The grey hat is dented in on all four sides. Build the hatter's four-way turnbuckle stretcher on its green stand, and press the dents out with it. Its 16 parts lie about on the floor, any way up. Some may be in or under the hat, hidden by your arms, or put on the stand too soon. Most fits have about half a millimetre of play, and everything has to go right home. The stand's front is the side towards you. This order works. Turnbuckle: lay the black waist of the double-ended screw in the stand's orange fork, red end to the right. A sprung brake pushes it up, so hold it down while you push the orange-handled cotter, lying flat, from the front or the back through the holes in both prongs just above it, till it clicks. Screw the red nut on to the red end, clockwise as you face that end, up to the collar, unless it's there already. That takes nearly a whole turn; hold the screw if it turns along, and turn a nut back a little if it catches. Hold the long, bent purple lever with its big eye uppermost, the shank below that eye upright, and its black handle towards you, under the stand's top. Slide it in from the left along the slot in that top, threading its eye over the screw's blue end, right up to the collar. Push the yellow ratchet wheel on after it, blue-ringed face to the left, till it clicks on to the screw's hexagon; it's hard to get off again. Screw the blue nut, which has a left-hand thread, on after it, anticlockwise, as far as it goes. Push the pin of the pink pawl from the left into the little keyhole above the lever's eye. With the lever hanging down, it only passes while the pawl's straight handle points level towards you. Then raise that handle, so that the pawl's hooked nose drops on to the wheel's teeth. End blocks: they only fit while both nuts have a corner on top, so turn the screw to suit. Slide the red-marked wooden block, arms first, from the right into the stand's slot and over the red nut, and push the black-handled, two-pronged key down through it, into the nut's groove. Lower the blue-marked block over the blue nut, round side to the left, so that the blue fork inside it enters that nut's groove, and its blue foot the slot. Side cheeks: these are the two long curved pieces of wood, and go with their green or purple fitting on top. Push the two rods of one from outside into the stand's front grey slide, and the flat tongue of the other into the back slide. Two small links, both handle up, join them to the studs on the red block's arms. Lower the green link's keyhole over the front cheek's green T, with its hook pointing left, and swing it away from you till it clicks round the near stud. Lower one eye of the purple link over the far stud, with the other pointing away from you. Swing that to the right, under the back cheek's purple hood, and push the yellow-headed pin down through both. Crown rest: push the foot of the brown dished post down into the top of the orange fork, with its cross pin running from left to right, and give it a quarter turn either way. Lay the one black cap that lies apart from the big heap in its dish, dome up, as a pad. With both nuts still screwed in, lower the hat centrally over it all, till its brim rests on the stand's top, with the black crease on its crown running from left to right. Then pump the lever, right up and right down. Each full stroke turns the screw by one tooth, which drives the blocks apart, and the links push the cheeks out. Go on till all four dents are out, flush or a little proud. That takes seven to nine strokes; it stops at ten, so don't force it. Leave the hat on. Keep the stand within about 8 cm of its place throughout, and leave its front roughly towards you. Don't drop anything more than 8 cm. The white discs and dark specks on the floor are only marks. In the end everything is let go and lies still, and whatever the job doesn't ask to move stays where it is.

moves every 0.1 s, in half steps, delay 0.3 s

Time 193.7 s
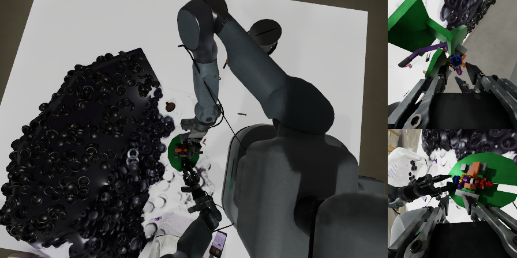C583 R496747249479577439475556579033e506611340 L485756240458527587442419497040e476659148

hold
L498504504502502499500
L495506510
L489508512501504502500e487500544
L490508514e486498549
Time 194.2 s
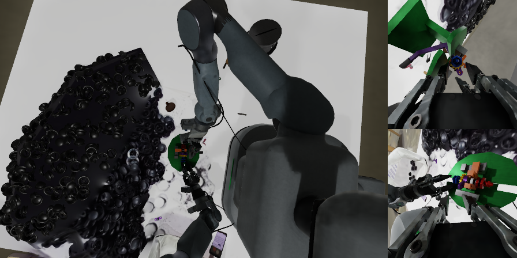C583 R496747249479577439475556579033e506611340 L485756240459527587442419497040e476659149

L493506507
L496504498500502500460
L498504497500502500460
L497502499500500500473
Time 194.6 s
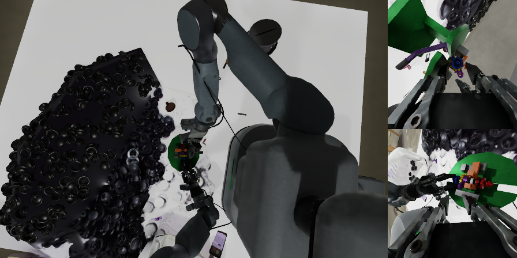C583 R496747249479577439475556579033e506611340 L484757243460526588442419497040e474659155

L497502499500500500475
L497502499500500500475
L497502499500500500475
L497502499498500485490
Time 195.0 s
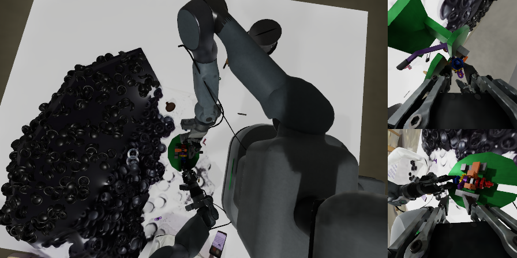C583 R496747249479577439475556579033e506611340 L484757242461526588441419498026e474658155

L498500501497502469490
L498500501496502464490e472452508
L498500501496500464490e474452514
L498498501496502464490
L498498501496502464490
L498498501496502464490
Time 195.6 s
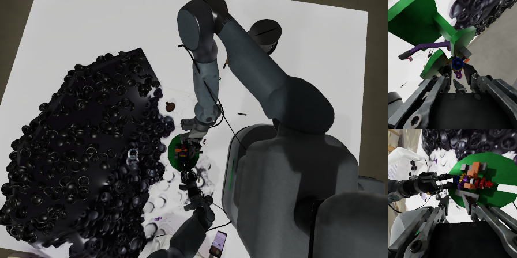C583 R496747249479577439475556579033e506611340 L484757243468535588425434499026e470652156

L498498501499500465490
L498498501499500465490
L498500501499502465490e502476458
L498500501499502465490e508484445
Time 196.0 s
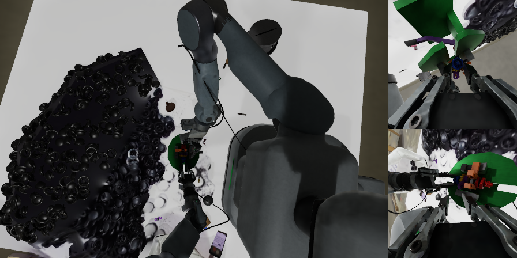C583 R496747249479577439475556579033e506611340 L484757243480544588410457501026e467643155

L497498502499500465490
L497500502499500465490
L496500500500502467490e510498463
L497500499500502467490e517508449
